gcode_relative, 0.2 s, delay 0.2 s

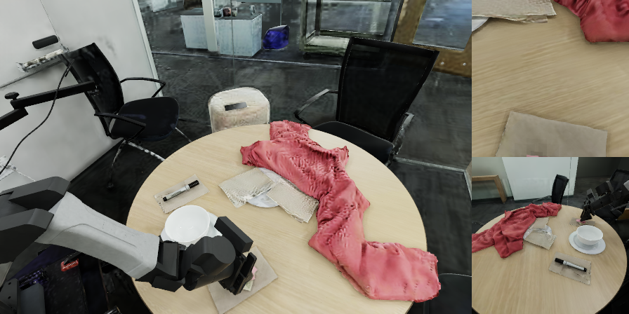R 507 -186 35, 80 10 -59, 13 -99 1, 49. Camera 345 -495 689, 38 68 -63, 84 -54 -8

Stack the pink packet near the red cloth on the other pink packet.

G91 G1 X-35.3 Y25.2 Z34.7 A-0.2 B3.7 C-2.1 S50.1
